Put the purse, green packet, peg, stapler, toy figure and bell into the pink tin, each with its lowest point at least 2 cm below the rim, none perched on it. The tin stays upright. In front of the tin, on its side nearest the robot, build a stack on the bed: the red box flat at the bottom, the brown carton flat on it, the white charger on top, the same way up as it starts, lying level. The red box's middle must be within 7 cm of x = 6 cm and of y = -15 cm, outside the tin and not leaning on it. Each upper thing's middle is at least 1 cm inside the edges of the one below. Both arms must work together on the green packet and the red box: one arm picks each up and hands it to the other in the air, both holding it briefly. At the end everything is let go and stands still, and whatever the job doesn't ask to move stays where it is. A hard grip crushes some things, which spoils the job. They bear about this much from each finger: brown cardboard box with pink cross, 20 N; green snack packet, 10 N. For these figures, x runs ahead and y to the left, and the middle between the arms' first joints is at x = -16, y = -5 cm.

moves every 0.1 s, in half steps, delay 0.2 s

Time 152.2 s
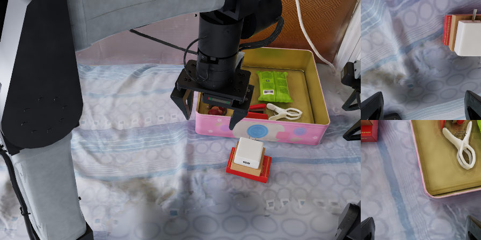C548 R582613352449585515529501596081 L513599339498600499595501468075

hold
hold
hold
hold
hold
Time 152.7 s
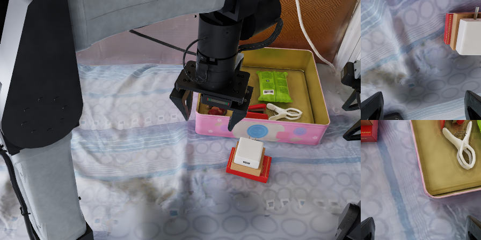C548 R582613352449585515529501596081 L512600339498600499595501468075

hold
hold
hold
hold
hold
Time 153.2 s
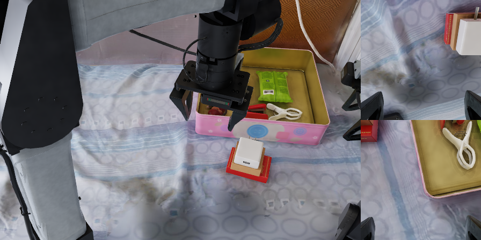C548 R582613352449585515529501596081 L512600339498600499595501468075

hold
hold
hold
hold
hold
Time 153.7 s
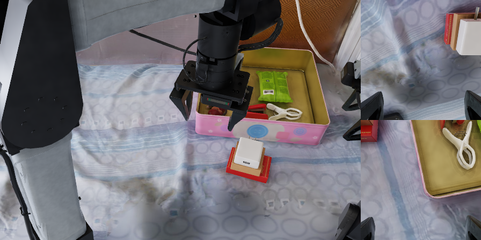C548 R582613352449585515529501596081 L512600339498600499595502468075

done
